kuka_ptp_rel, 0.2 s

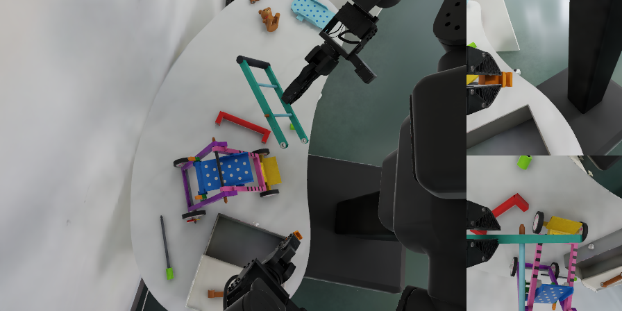R joints -46 -112 92 -140 30 -10 -2, 258 -216 177, 45 62 -64, 50 42 76, 12. L joints 49 123 26 -129 -57 -44 9, 183 153 169, -35 -51 -79, 48 63 -62, 14. Camera 329 160 963, 5 -23 -97, -98 -21 0

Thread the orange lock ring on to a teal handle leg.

R: PTP_REL {A1 -1.15, A2 2.55, A3 -1.21, A4 0.38, A5 5.07, A6 -0.51, A7 -2.86}
R: GRIP(0.0)
L: PTP_REL {A1 0.18, A2 -0.35, A3 -0.97, A4 2.68, A5 5.79, A6 -1.41, A7 2.12}
L: GRIP(0.0)
